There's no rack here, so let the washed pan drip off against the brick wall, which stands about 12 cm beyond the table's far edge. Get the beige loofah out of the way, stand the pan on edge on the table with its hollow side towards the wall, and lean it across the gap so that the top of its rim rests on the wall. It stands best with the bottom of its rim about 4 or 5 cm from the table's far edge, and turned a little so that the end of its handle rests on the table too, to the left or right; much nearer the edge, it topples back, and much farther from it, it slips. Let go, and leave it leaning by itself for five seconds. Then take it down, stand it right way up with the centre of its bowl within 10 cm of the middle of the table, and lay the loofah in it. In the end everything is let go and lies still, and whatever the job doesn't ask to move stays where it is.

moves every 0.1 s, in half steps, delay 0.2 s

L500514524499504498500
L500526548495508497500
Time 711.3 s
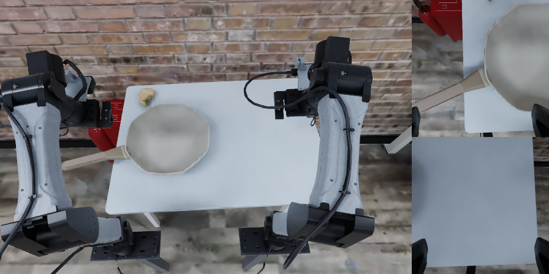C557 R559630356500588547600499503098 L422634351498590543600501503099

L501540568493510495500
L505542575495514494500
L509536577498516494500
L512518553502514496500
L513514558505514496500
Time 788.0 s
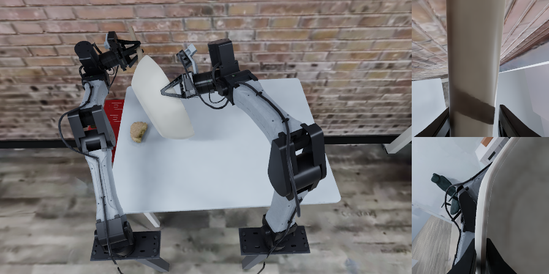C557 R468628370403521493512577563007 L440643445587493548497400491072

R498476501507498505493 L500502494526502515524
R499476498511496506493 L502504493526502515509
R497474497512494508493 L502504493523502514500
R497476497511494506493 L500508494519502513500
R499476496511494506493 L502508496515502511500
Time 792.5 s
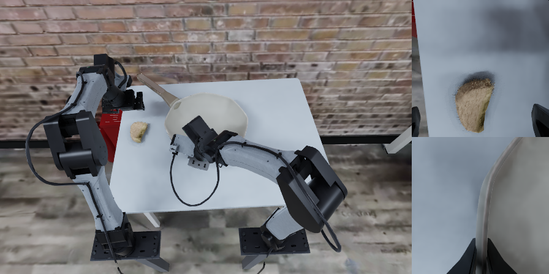C557 R487686353466586539526468591008 L428677394510596527599490497098

R567544513511528470493 L503510455486514512500
R564536513508528472493 L503510455485512510500
R557528514506526476493 L504510459487512509500
R549522513507522481493 L504510465489510509500
R540518510505518482493 L505510464491510508500
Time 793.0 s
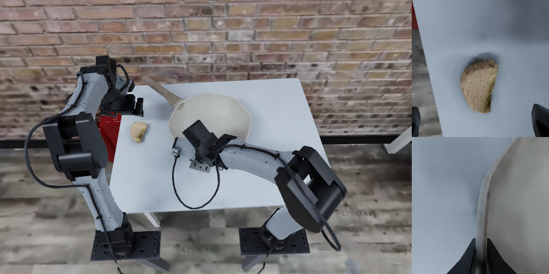C557 R490689353473586543528464589008 L427677389506597522599496491098

R535514509504512483493 L506510461488510508500
R528510508504510486493 L506508461487510506500
R525510507504506486493 L506510468490508506500
R520508504504504489493 L506508476493506504500
R515506502503502492493 L507508478494504502500
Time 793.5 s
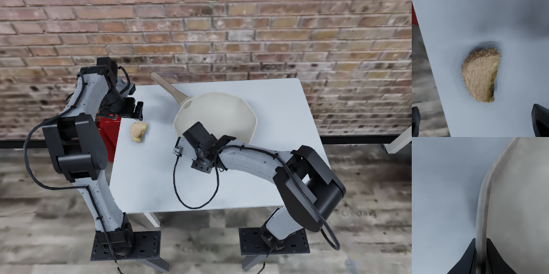C557 R493690354479586546532462587007 L427678386504598518599498487098

R511506501502500493493 L507508478494504502500
R507504499 L507508478494502502500
R504504499 L507508478494502502500
R503504497 L505506485
R502502499 L502504490
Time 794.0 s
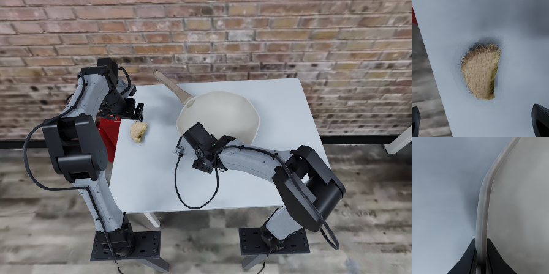C557 R494691354482586547533460586007 L428678385503598517599499486098

L500504494
L502502496
hold
hold
hold
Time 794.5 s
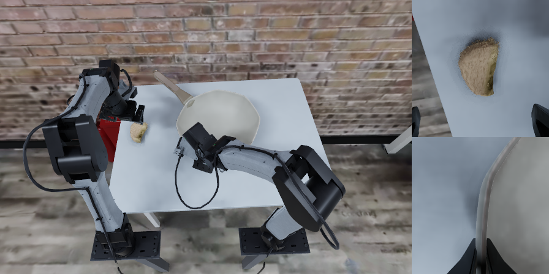C557 R495691354483586547532459586007 L428678384503599516599499485099

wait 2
R500502497498500501540 L502530506
R500502500498500501540 L505560509499502498500
R490500495497498505533 L506572513
R483484483494496511509 L508584512496504498500
R485468473492496512500 L507600515494506500500
R483454472495496515500 L509606511492506499500
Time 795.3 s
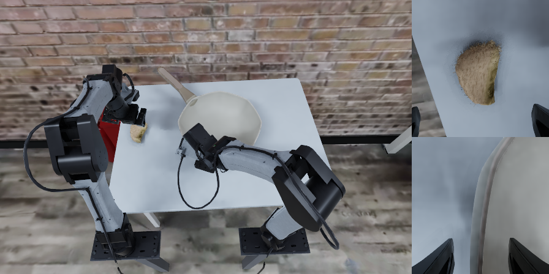C557 R498691355489586549530455584054 L429685386503598519599500485099

R476422476501496523500 L508598503489504499500
R472400474505496527500 L507580502490504498500
R468394475507496529500 L505568506493502498500
R463384485513496536500 L503554503493502498500
R464384489519496540500 L504544499493502498500
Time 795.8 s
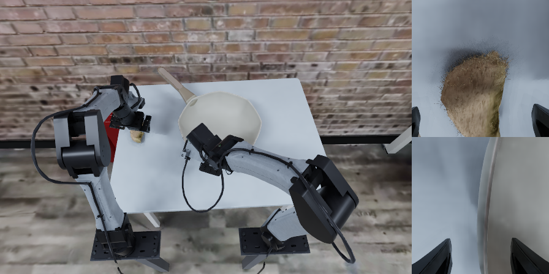C557 R502683349490587548530457585054 L430697387503598519598500482099

R468386488519494540500 L503536500493502498500
R474386483519494540500 L503534500494502500500
R482386479519494540500 L503534500494502500500
R486390475519494537500 L503534500493502498500
R491388471520494538500 L500528497493500498500
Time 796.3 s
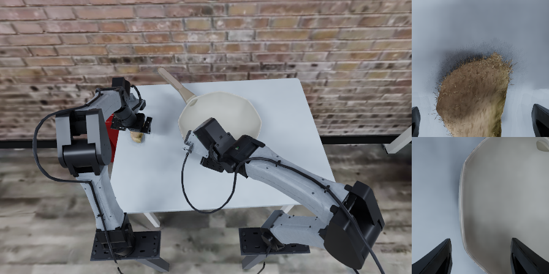C557 R503664347477577560538450578054 L430700388503598517598500482099

R495394467519494537500 L500516500
R497400466517494535500
R492418473513494531500 L498498504
R490428477511492528500
R490436477510492526500
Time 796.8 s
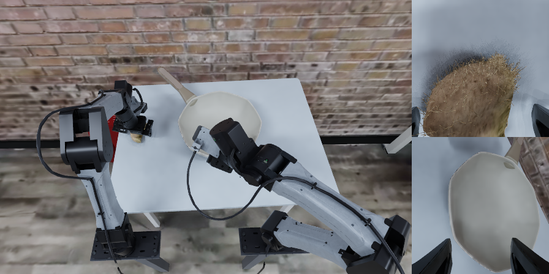C557 R507650343467565569545446572054 L430703387503599515598500481099

R489438475508492525500
R487440476507490523500
R487446479506490522500
R486448481506490522500
R484448479504490523500
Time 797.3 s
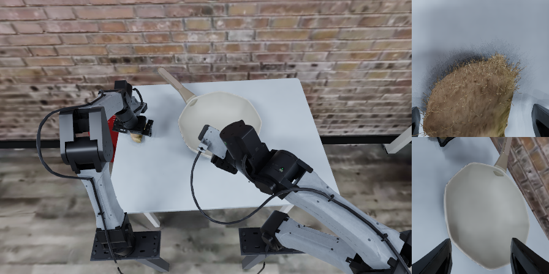C557 R508645341464560572547445569054 L430703387503599515598500481099

R486450478504490523500
R486448478504490523500 L500498503
R484452479503490521500 L500498503
R481458482502490517500
R480462483502490517500 L501498502
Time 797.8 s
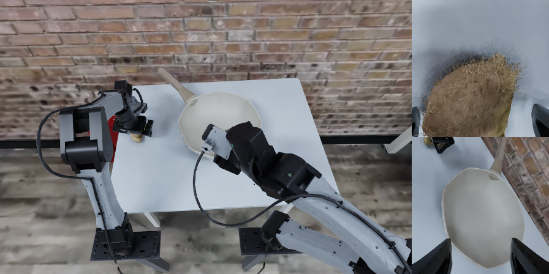C557 R510642340462556574549445567054 L430703387503599515598500481099

R478464484502490517500 L503498503
R480466486502490517500 L501498502
R480466486500490516500
R481470487500490516500
R485480489499492511500
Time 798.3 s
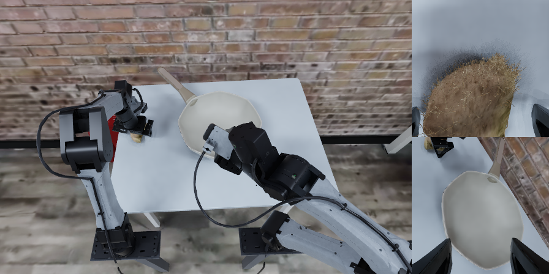C557 R509640339460554574550445567054 L430703387503599515598500481099

R491492492498494507500
R493496498
hold
hold
hold
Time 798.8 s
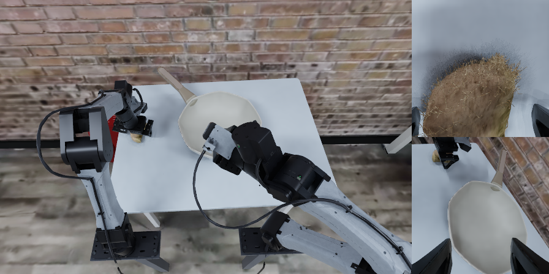C557 R507637337454553572550449570054 L430703387503599515598500481099

R503500503
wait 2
L500498500500500500460
L500498500500500500460
L500498500500500500460
L500500500500500500467
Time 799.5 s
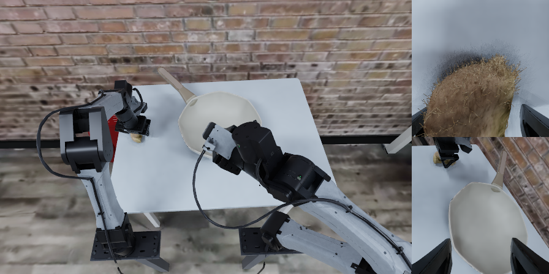C557 R507637337454552572550449570054 L430703387503599515598500481059

L500500500500500500477
L500500500500500500477
L500500500500500500477
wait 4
L500472500
L501444502
L532418506503508500490
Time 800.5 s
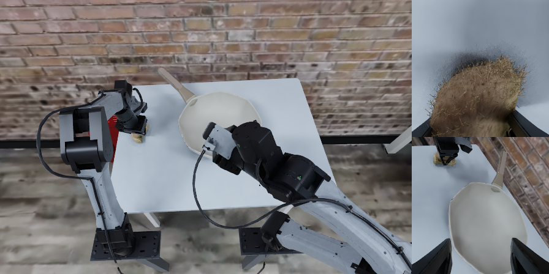C557 R507637337454552572550449570054 L430702387503599514598499481049

L562402513508516501490
L596398512513522502490
L611396512517524501490
L599406507517520501490
L582418503514514501490
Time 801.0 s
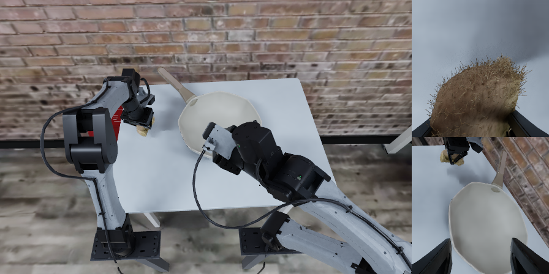C557 R507637337454552572550449570054 L444689389505599513595499470049

L571426499511512501490
L544444499510506502490
L547450499510506502490
L554452495508506501490
L571446499508508501490
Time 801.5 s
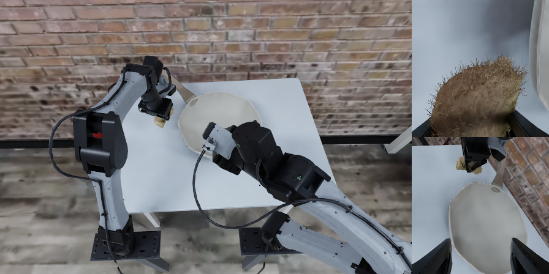C557 R507637337454552572550449570054 L459679390508598517592500460049

L551460498506504500490
L552480499504502502490
L558502497498502501490
L572506501497502503490
L554508498
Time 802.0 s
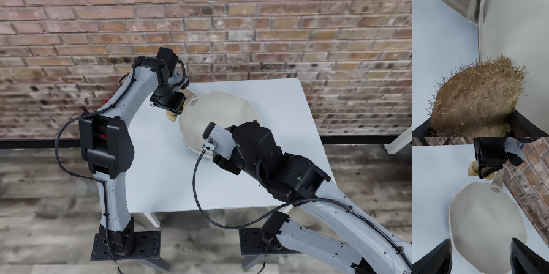C557 R507637337454552572550449570054 L473671390512597522589500455049

L553520497495500504490
L556528497495500504490
L565538499494500505490
L549532495494500505490
L545538490495500507490
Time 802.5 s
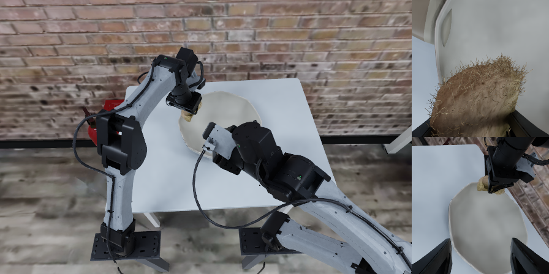C557 R507637337454552572550449570054 L489675390513597519587498451049

L547540490495498507490
L554548492494498508490
L544542493495500507490
L536550487494500508490
L535554488497500508490
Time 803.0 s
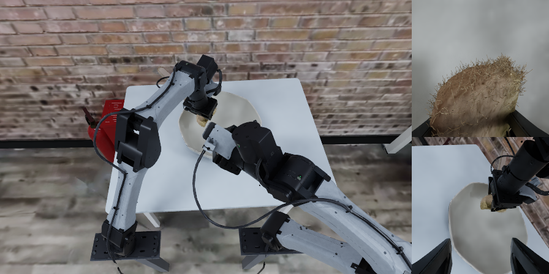C557 R507637337454552572550449570054 L500682388512598515586497449049

L536558490497500508490
L532552488497500508490
L516550491498498507490
L504544502502496506490
L490548498499496508490
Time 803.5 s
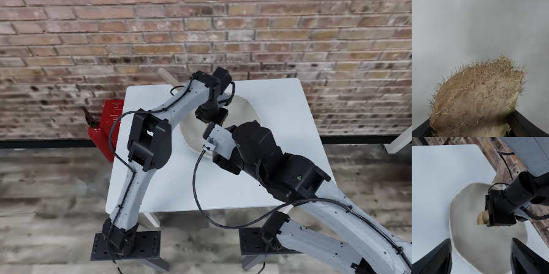C557 R507637337454552572550449570054 L508690386512598513585497447049

L484554488495498510490
L487550488495498510490
L485546486495498510490
L487542488495498510490
L485544486495500510490
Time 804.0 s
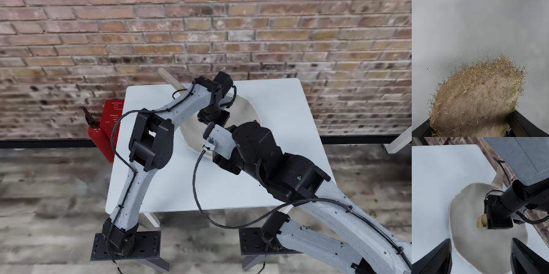C557 R507637337454552572550449570054 L508695388512598515586497448049

L487544488495500510490
L485544486495500510490
L487538488495500510490
L485534486495500510490
L487530488495500510490
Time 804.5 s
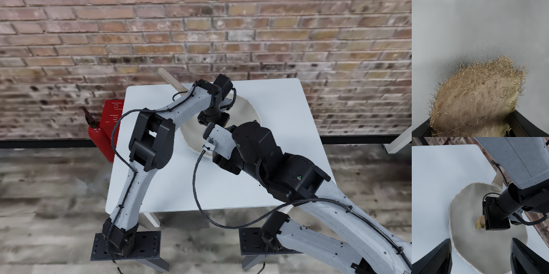C557 R507637337454552572550449570054 L508698388512598515586497448049

L487530488495500510490
L487528488495500510490
L487528488495500510490
L488526489497500508490
L492516491497500505490
L497506497
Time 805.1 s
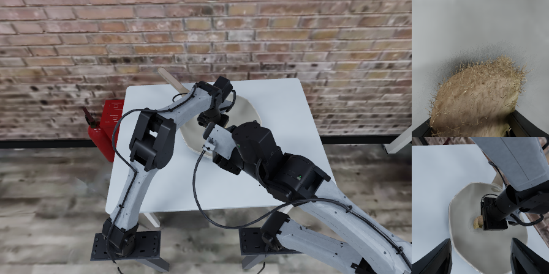C557 R507637337454552572550449570054 L507701386509599513586499449049

hold
hold
hold
L500498500500500500530
L500498500500500500530
L500498500500500500520
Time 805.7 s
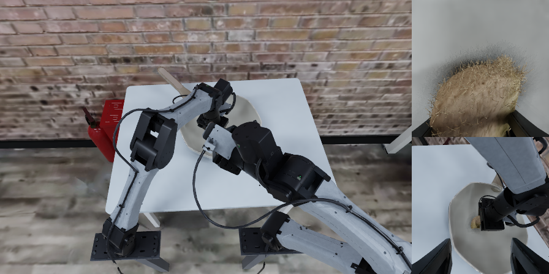C557 R507637337454552572550449570054 L506702386508599513586500449068

hold
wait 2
L500488500
L500478500
L504442505
L509406511505500496500
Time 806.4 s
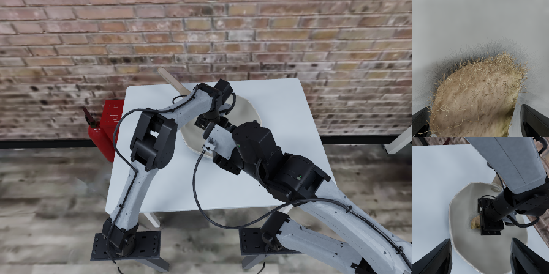C557 R507637337454552572550449570054 L505701384506599510586500449078

L512382516509500495500
L512380516510500494500
L510406515509500495500
L509430513506500495500
L506466510
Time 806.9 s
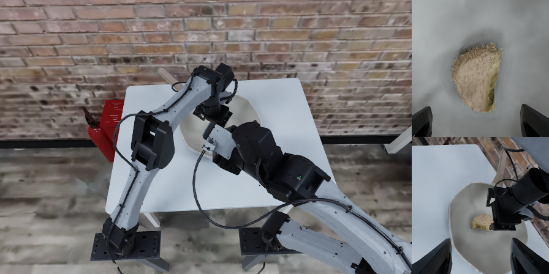C557 R507637337454552572550449570054 L506681385507599512586500449078

L506486510
L505494506
L504492505
L504490505
L504490505
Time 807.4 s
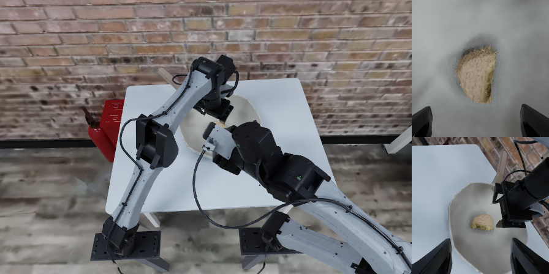C557 R507637337454552572550449570054 L506678386507599512586500449078

L503492503
L501496502
hold
hold
hold
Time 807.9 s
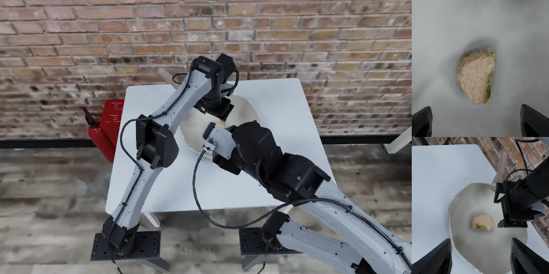C557 R507637337454552572550449570054 L507677386508599513586500449078

hold
hold
hold
hold
hold
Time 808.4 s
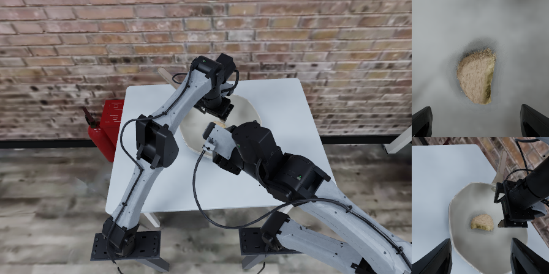C557 R507637337454552572550449570054 L507676386508599513586500449078

hold
hold
hold
hold
hold
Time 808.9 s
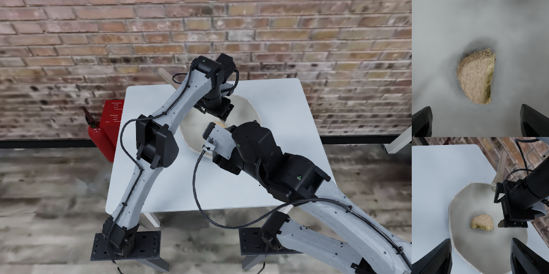C557 R507637337454552572550449570054 L507676386508599513586500449078

done
